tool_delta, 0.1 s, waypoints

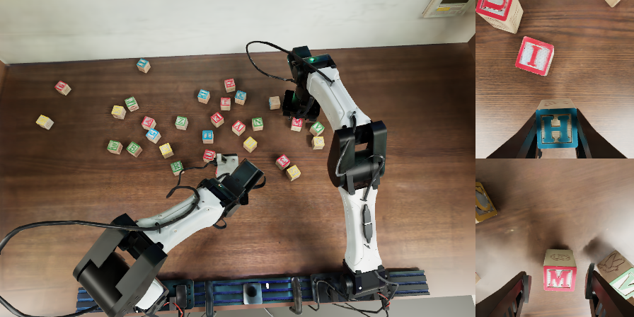R 176 861 467, 0 100 2, 98 0 -20, 52. L -31 860 244, -2 91 41, 100 -1 7, 30. Camera 908, -1 93 36, 100 1 0

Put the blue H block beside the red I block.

R492502515498496502500 L493499515502498501485
